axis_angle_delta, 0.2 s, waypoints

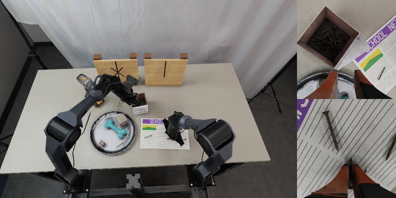R 198 -182 15, 1 0 -100, -86 -50 -1, 5. L 339 20 172, 12 -34 -93, -69 -71 17, 21. Camera -130 -45 942, 53 -2 -85, -4 -100 0

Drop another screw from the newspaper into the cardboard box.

right position: 0.1 0.2 1.1; rotation: 0.02 0.08 1.00 1.4; gripper: 0.0
left position: -7.4 3.8 -2.9; rotation: 0.91 0.21 -0.35 11.4; gripper: 2.2
